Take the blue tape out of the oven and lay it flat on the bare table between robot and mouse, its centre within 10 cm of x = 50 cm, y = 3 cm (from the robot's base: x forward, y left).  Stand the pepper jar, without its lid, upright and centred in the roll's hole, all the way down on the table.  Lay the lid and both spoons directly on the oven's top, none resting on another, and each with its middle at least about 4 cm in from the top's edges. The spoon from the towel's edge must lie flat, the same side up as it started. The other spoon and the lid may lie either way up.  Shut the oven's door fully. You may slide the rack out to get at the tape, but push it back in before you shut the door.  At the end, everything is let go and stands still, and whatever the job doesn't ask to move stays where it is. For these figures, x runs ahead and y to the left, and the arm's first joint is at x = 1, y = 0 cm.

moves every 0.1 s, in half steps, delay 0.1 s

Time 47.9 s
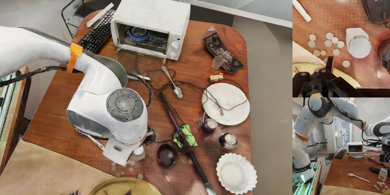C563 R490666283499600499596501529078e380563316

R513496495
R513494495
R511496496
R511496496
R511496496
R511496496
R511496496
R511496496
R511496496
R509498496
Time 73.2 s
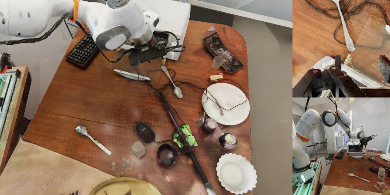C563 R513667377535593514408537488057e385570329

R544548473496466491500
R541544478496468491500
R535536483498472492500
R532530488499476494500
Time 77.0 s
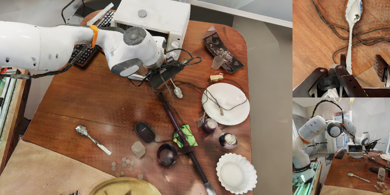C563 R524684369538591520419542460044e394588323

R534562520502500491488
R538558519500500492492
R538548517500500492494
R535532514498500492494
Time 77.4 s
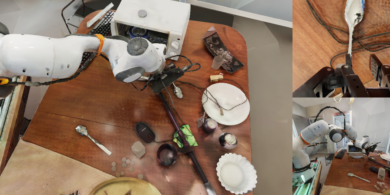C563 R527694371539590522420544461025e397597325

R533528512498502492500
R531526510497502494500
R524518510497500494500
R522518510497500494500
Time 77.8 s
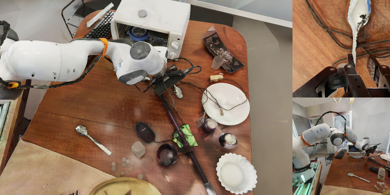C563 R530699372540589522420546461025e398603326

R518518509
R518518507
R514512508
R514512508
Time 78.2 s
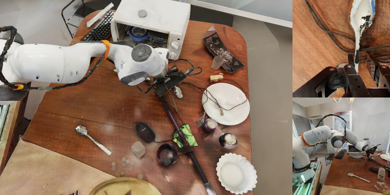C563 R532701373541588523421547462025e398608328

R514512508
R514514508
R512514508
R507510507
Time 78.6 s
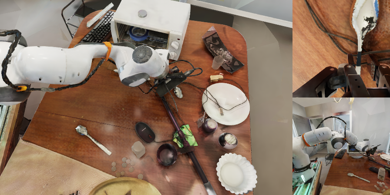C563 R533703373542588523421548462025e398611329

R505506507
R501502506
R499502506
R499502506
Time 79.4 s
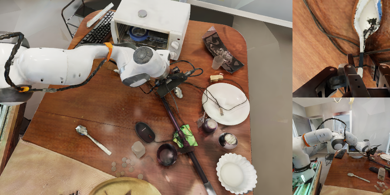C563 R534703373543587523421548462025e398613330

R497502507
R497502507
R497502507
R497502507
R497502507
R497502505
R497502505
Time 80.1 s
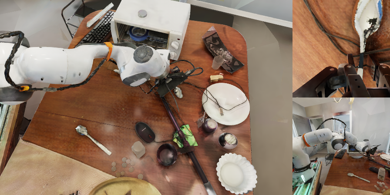C563 R534704374543588521422548460025e398613330

R496502503
hold
hold
hold
R498502500500502502474
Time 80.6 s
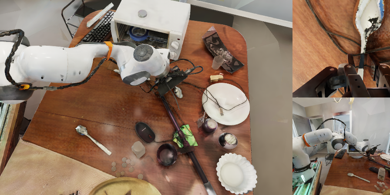C563 R534704374543588521422547460025e398613331

R498502500500502502474
R498500500500502502478
R500498502500502502488
R500498500500502502491
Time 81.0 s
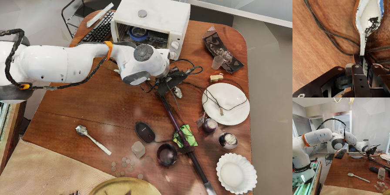C563 R534704374542588521421547460009e398613331

R502498500502502500491
R502498500502502500491
hold
hold
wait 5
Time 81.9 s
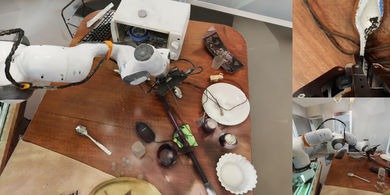C563 R533704374541589521421546461008e398613331

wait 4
R495474497
R487450496
R477422496500502498491
R464400495
R447376498498510500491
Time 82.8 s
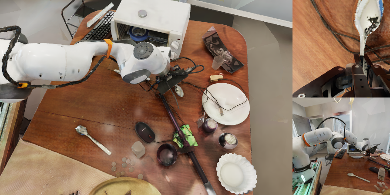C563 R535697374544587521421549463008e398607331

R431362499496518501491
R418352499494528499491
R408350499492532500491
R402350500492534500491
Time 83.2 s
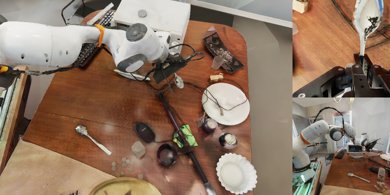C563 R532676377548586517418551473008e394589331

R399352503491534498491
R400362521491532498491
R401374537491530498491
R411410554492524502491
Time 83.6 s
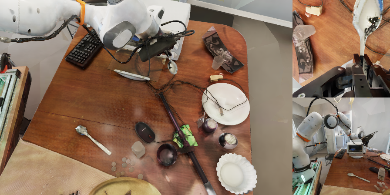C563 R524654383553584508417554487008e385571337

R422442562493518503491
R435466563493512503491
R452486538493508503491
R463496540491504504491
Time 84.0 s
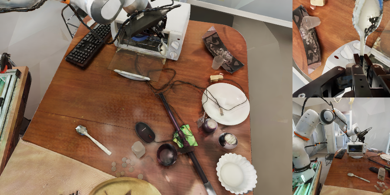C563 R516645396554584505416554493008e378563343

R468498545490504502491
R473496560490502502491
R479494551492502502491
R483496558492500502491
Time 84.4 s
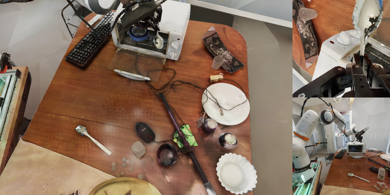C563 R512644406553585504415553493008e377563348

R490500563492500500491
R492502573492502500491
R495504558492502500491
R500508563494502499491
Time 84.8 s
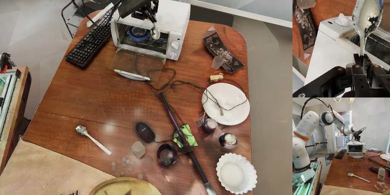C563 R509643417553585504415553493008e377566352

R505512566494502499491
R507514568492502500491
R514524571492500500491
R519530568492500500491
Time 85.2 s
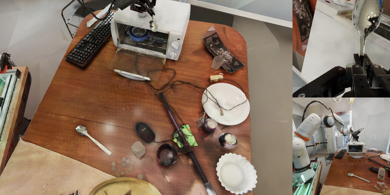C563 R508644428552585504415552493008e378571358

R525534556493502497491
R527526534493502497491
R527528521493502497491
R523526512493502497491
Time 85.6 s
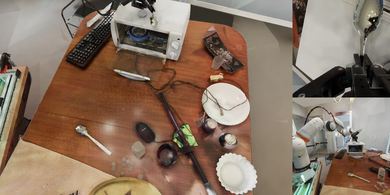C563 R509648437552585504415552493008e380580363

R520524508493502497491
R516524507493502497491
R513520506494502499491
R510518500494502499491
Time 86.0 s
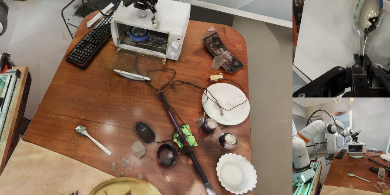C563 R511652439552585504415552493008e382585365

R509518494494502499491
R507520493494502499491
R506520489494502499491
R504516489494502499491
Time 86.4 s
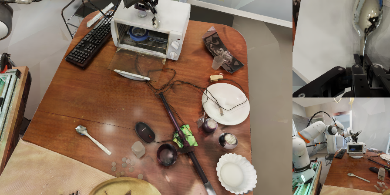C563 R511654440552585503415552493008e383588366

R504510489493500497491
R504508489494500499491
R504508489494500499491
R504508489494500499491
R504508489494500499491
R504508489494500499491
R502508491
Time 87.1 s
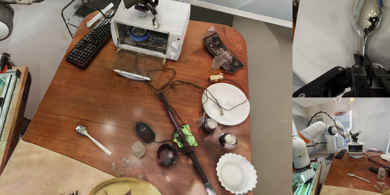C563 R512655440553585503415553492008e383589366

R502506491
R501504494
R499504496
R499504496
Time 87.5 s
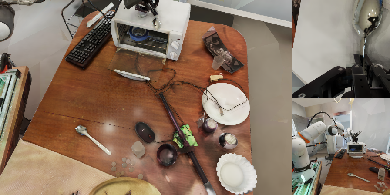C563 R512655439553585502415553492008e383589366

R499504496498502500514
R499504496498502500511
R497504496498502500510
R495510497
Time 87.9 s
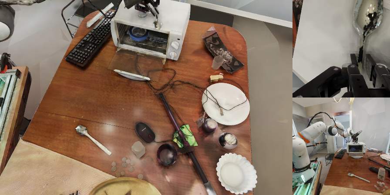C563 R513654439553585502416553492019e383589366

R495510497
R495510497
R495510497
R495510497
R495510497
R495510497
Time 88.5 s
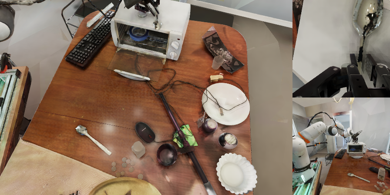C563 R513654439553585501416553492019e383589366

R495510497
R483490497
R469470498
R452448485505502503500
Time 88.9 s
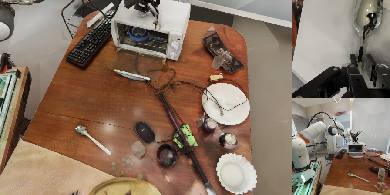C563 R512654439554584501416553492019e382587366

R437426469509502504500
R436424441520506508493
R439434418529508511493
R442454411533508512500
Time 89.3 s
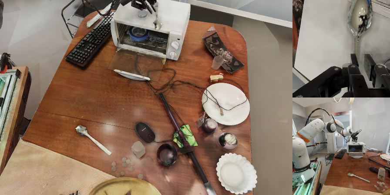C563 R508647435552586503414552499012e380578362

R441468403537508511500
R437474406539508511500
R435474419536506509500
R433472417538506509492
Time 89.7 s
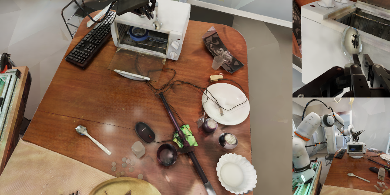C563 R505647420547587513412545513012e377565350

R433472417541506510492
R440472430534504508495
R442480434536506505500
R442488442540510505500
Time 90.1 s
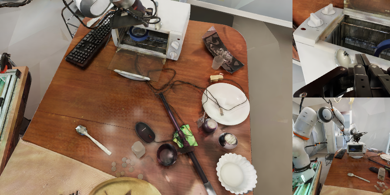C563 R500647409542587526410535526004e375558339

R441506460544512508500
R445520468544514508490
R452532481544514506496
R460536491542514504497
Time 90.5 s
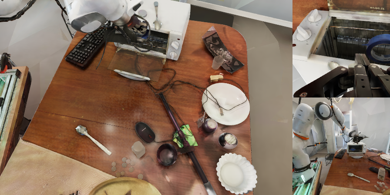C563 R494651405537582542411520540000e374556330

R471528497533512502500
R480524500528510499500
R486516501524510497500
R488510502522508496500
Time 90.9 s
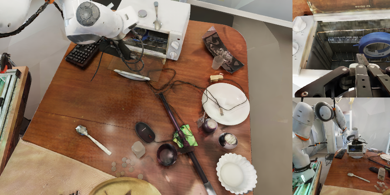C563 R490658405536577553413508548000e377559322

R490508500518506497500
R491502498515506495500
R493500495513506495500
R493498495513506493500
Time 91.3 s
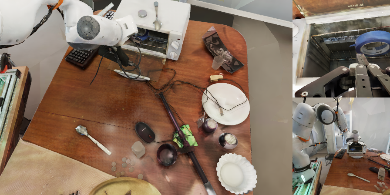C563 R488662406536573558414501551000e380563317

R493498495511506494500
R493498493511504494500
R495494493507504493500
R497488493502502491500
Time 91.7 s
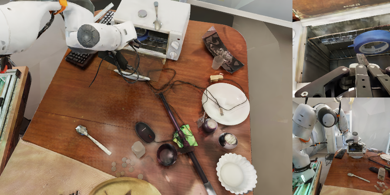C563 R488665406536570562415496553000e382566313

R498484492500502490500
R498480492498502490500
R498478492498500490500
R498480490498500490500
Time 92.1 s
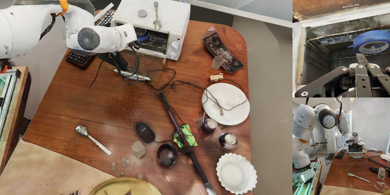C563 R488665406536569562416496553000e383567312

R498480490498500490500
R498480490498500490500
R498480490498502490500
R498482490498502490500
R496484491498500492500
R494488491497500494500
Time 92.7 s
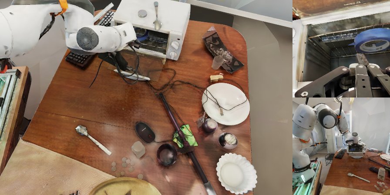C563 R488664406537568563416497554000e383567312

R496488491
R494490491
R494490491
R494490491
R496488491
R496488491
R496488491
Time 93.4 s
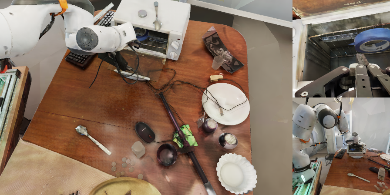C563 R488664406538568563415498553000e382567311

R494490491
R495490493
R495490493
R495492493
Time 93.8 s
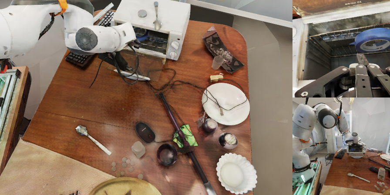C563 R488664406538568562416498553000e382567311

R495492493
R495492493
R509504506501506504500
R522516520506512509500
R540534537509518517500
R559546554512524522500
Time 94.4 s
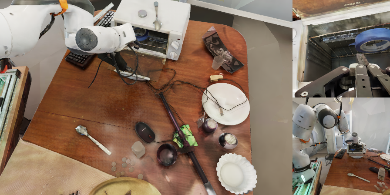C563 R488665406538568562418495556000e383568313

R557542550512520518500
R560550558511516516500
R563556561511514516500
R554546547509510513500
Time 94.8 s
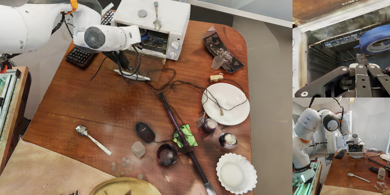C563 R494671413539569561424486563000e388573320

R553552551508506509500
R549556556505504507500
R548558558505502505500
R545560556
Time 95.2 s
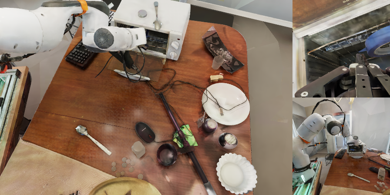C563 R499677419539568562426483565000e391581326

R540552551
R534550538
R530544527
R524540520
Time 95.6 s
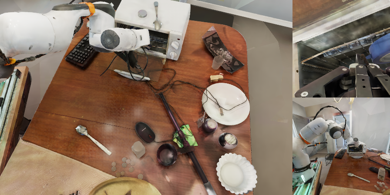C563 R502684424539568563427482566000e394588331

R519534517
R517532515
R513532514
R511534514
